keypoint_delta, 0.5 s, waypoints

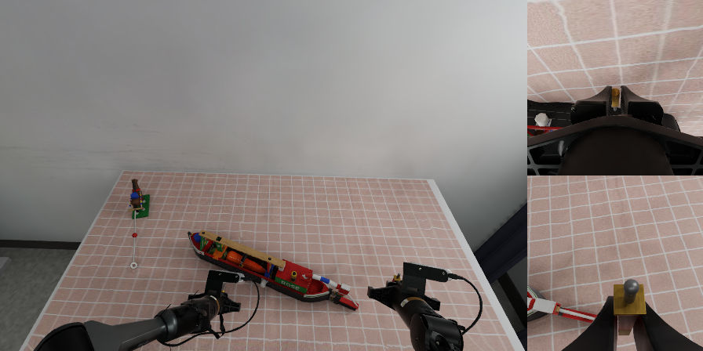R 312 676 287, 13 74 66, 98 0 -19, 10. L -132 848 325, 7 87 48, -99 -1 17, 10. Camera 890, 0 71 70, 100 0 0

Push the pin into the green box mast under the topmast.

R500499500510501499491501503 L501493500514498502493498505
